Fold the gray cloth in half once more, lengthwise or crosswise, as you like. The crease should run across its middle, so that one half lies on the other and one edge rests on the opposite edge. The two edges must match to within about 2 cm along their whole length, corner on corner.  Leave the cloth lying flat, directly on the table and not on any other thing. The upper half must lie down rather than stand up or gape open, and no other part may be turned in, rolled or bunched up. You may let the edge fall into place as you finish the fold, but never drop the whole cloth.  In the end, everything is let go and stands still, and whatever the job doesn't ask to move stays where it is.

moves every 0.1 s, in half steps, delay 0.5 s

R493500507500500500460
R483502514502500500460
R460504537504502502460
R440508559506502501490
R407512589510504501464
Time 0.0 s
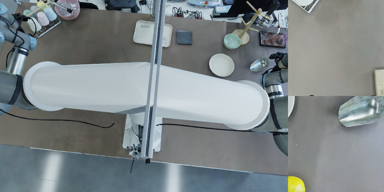C572 R717821384506600494599494514087 L313796432498600497599501485088

R384516611512504503478
R361520630516506502488
R349524641516506502488
R341526648518506502500
R338528651518506502500
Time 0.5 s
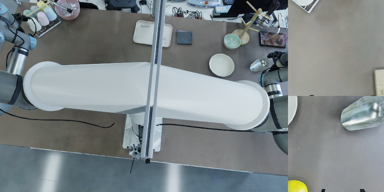C572 R714822387506600495599494513052 L313796432498600497599501485088

R336530653518506502500
R334530653519506504500
R334532653519506504500
R334532653519506504500
R334534653519506504500
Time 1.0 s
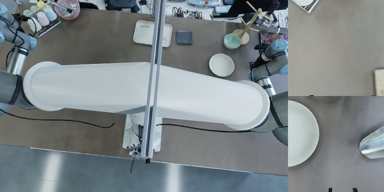C572 R694825406505600503599494510036 L313796432498600497599501485088

R334536653519506504500
R334538653519506504500
R334540653518506502500
R336540651520508502500
R336542651521508504500
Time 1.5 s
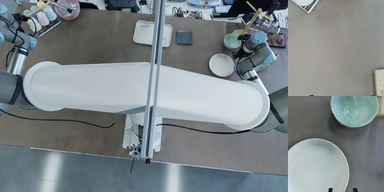C572 R670829429504599512600495506036 L313796432498600497599501485088

R338542651523508504500
R337544649523508504500
R343546644523508504500
R348546637523508504500
R365544624523508504500
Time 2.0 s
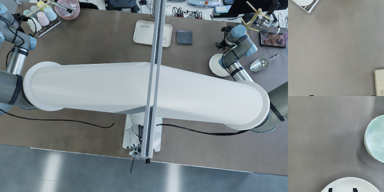C572 R645835452503598522600496502036 L313796432498600497599501485088

R377542610523508504500
R399536590521506504500
R416532576518506502500
R438524555514504502500
R454518539510502501500
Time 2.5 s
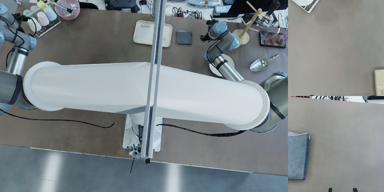C572 R624841472503595532600497498036 L313796432498600497599501485088

R471512525506502501500
R481506514
R489504507
R492502505
R494500503
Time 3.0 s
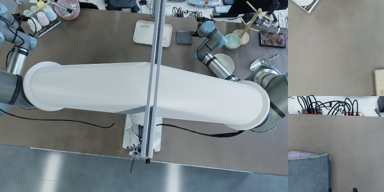C572 R608847488503591542600499494036 L313796432498600497599501485088

R496500500
hold
hold
hold
hold
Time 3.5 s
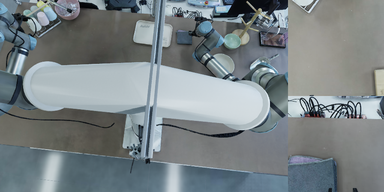C572 R605848490503590544600500493036 L313796432498600497599501485088

R497508506
R495516511502500500500
R492534521506498499500
R489552529508498499500
R489558529510498499500
R491558525510498499500
R494548517510500499500
R497538510508500499500
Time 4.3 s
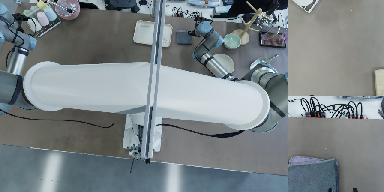C572 R604849490503590544600500494036 L313796432498600497599501485088

R499524506
R500516504
R500508502502500500464
R502504502500500500464
R502502500500500500464
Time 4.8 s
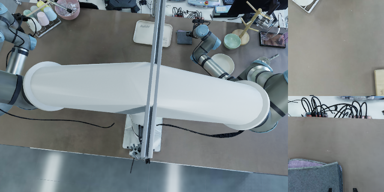C572 R603857494503587548600500494036 L313796432498600497599501485088

hold
R502502500500500500480
R502502500500500500492
R502502500500500500492
R500500500500500500492
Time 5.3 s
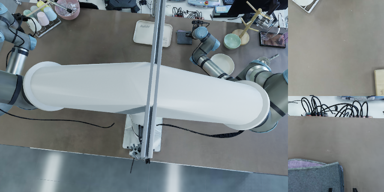C572 R602859495503587550600500494035 L313796432498600497599501485088

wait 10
R506494499
R510490499
R504472500500500496492
R502456500499500494492
R486446502499500492492
R470440503499500490492
R456442503499500490492
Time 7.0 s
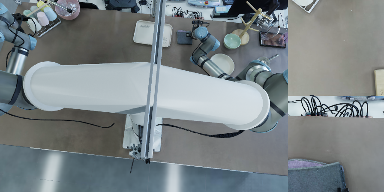C572 R602859495503587550600500495008 L313796432498600497599501485088

R446444504499502490492
R432450505501500490492
R424456504501500490492
R420466505501500490492
R416472505499500490492
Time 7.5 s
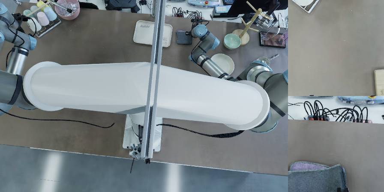C572 R600853495505587550600497495008 L313796432498600497599501485088

R414482505499500490492
R412492504499500490492
R414508503499500490492
R418520503499500490492
R426530504499500490492
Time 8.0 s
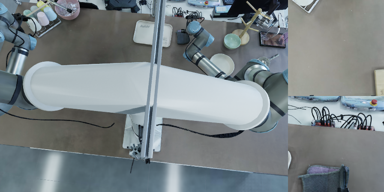C572 R591846496510586550600492494008 L313796432498600497599501485088

R432534503499500490492
R448532504499500492492
R460526502499500494492
R474518501
R484512500
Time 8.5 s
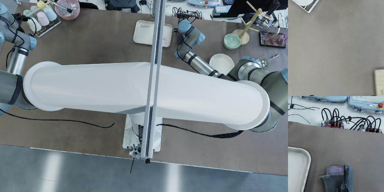C572 R578845496514586549599487494008 L313796432498600497599501485088

R490506501
R494504501
hold
hold
hold
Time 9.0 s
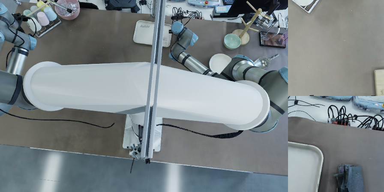C572 R571849497517586549598483495008 L313796432498600497599501485088

hold
hold
R498496500500500500518
R492494501500500500518
R488488499500500500518
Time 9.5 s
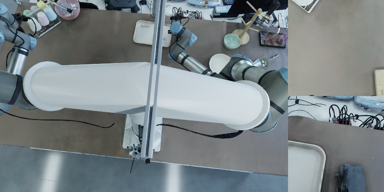C572 R569850497518585549598483495008 L313796432498600497599501485088

R486482500500500500518
R488468497500500500507
R493458495
R504438465
R519420436
R533420402500500500540
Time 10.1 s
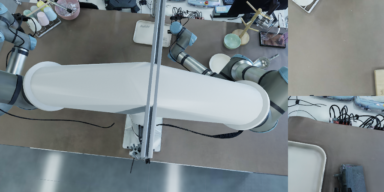C572 R569850497518585549598483495022 L313796432498600497599501485088

R540424373500500500540
R542440369500500500540
R538456369500500498540
R533470394500500498540
R525480417500502498532
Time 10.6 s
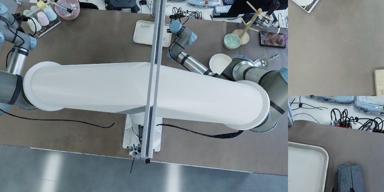C572 R567842493517585549598483495026 L313796432498600497599501485088

R518488446500502500521
R512494466500502500521
R508498481500500500508
R505500489
R504502496
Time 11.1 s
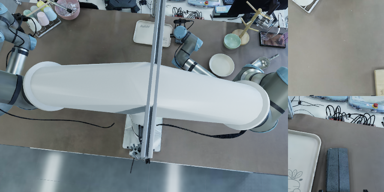C572 R572834477517585549598483495066 L313796432498600497599501485088

R504502498
R504502498
hold
hold
hold
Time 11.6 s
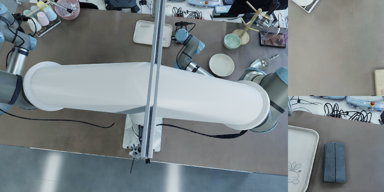C572 R574832471517585549598483494087 L313796432498600497599501485088

hold
hold
hold
hold
hold
hold
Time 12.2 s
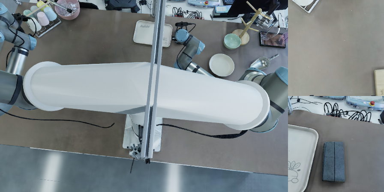C572 R575832470518585549598483495087 L313796432498600497599501485088

hold
hold
hold
hold
hold
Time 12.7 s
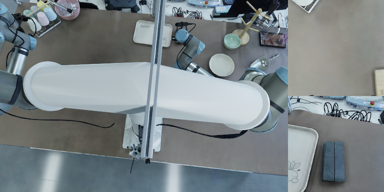C572 R575832470518585549598483495087 L313796432498600497599501485088

hold
